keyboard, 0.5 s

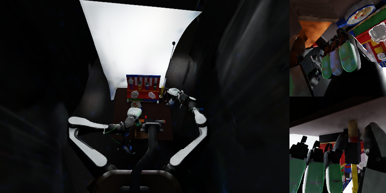R 185 1097 649, -86 43 -28, 31 1 -95, 33, tips 46 102 69, 47 44 73, 21 76 6, 35 74 -11, 48 72 -25. L -27 1064 459, 65 76 -5, 5 3 100, 20, tips 31 -93 72, 31 -46 74, 20 -73 13, 36 -71 1, 49 -73 -16. Camera 1123, 1 84 54, 100 -1 0

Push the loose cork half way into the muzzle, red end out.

R> x33 thumb 1 -11 -3 index -1 10 -3 L> x20
